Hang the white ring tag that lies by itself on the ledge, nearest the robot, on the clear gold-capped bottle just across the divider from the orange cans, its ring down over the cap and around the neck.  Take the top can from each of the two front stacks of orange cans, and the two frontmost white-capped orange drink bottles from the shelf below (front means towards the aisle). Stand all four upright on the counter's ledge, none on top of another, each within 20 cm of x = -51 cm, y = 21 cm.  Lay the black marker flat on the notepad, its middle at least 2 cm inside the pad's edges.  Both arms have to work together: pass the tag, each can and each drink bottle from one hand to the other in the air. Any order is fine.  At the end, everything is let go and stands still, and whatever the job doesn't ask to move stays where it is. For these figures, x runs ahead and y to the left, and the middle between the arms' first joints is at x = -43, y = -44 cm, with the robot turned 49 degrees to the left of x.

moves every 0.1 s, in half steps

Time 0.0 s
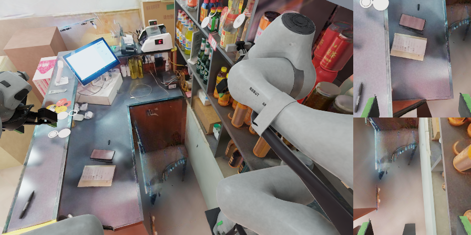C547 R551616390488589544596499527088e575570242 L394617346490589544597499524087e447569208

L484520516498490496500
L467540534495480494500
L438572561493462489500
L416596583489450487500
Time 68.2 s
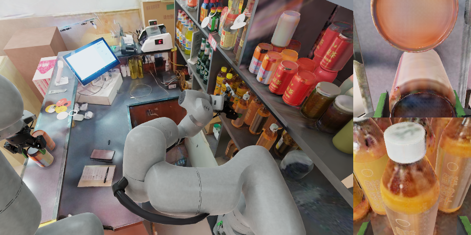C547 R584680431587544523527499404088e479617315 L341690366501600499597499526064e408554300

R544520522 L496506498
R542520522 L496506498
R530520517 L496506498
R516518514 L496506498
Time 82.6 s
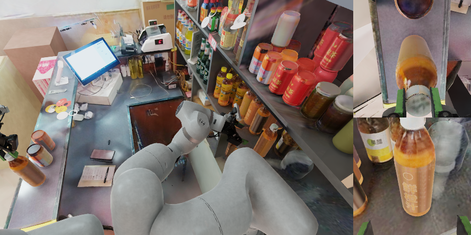C547 R582676386589545496495500400088e481614282 L348655343500600501596500527029e422543260

R496502498 L487494507
R496502496 L494500501
R496502496
R496502496 L506502497
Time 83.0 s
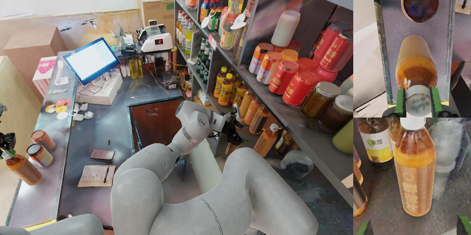C547 R582676386589544496495500400088e481614282 L345655344499600500596501527029e421543262

R496502496 L508500497
R496502496 L508498497
R496502496 L508498497
R496502496 L508498497
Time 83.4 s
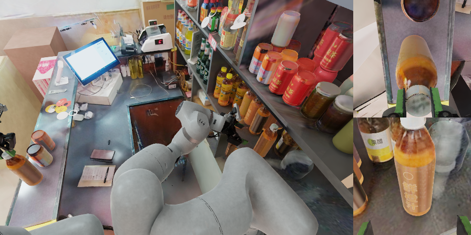C547 R582676386589545496496500400088e481614282 L345655343499600500596501527029e421543262

R498502496 L508500497
R498502498 L506500499
L504498500
L504498500
L504500500
R528512495 L504510500
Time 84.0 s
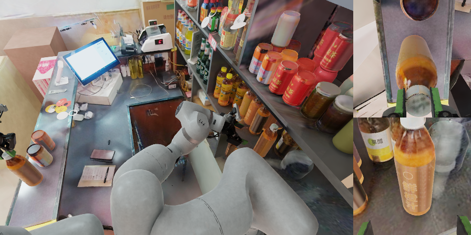C547 R582676386589545497496500400088e481614282 L346655343500600499596501527029e421543262

R555524492 L504520502
R584532491 L504532502
R600538492 L504540502
R592532495 L504544502
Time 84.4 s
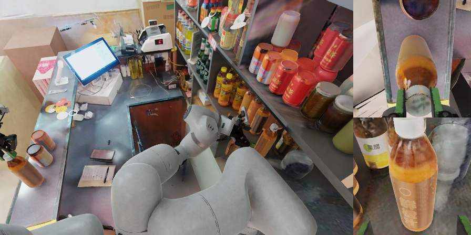C547 R593679385590544498497501400088e480615287 L346657343500600498596501527029e420543264

R578528496 L504546504
R564522497498504504500 L506536501
R556520498498502504500 L506524503
R550520497 L508520501
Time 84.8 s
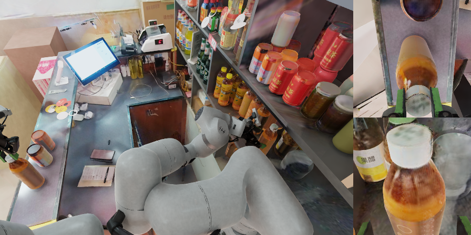C547 R604681384590543497496501400088e478616297 L345660343499600497596501526029e420544266

R546520497499502506500 L508520501
R530520497499502506500 L508520501
R514518497499502506500e501492528 L508520501
R502518498499500506500e502492516 L508520501
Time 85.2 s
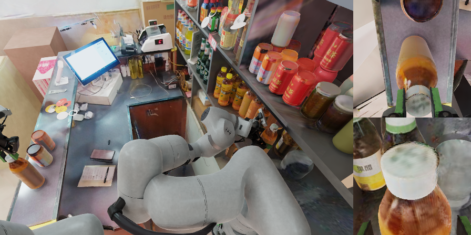C547 R610681384590543496495501400088e478616303 L345660343499600498596501526029e420544266

R494518501499500506500 L510518499
R494514501498500504460 L512518499502500500528
R494514501498500504460 L512518497502500500528
R494514501498500504460 L512518497502500500528
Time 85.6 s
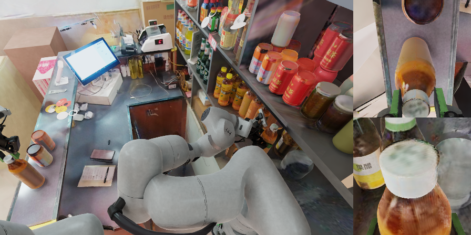C547 R610682384590544496495500400066e478617303 L345661344499600499596501527044e420544265

R494514501498500504474 L514518497500500498519
R494514501498500504484 L512514497500500498507
R494514501498500504484 L512512497
R494514501498500504484 L510510497
R494514501 L510510497
R494514501 L510510497
R494514501 L510510497
R494514501 L510512497
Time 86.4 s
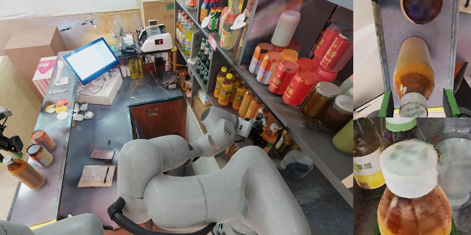C547 R610682384590544496495500400061e478617303 L345661343499600499596501526057e420544265

R494514501 L510510497
R488496501 L508478499
R482478502 L506444501
R452472503 L526410517
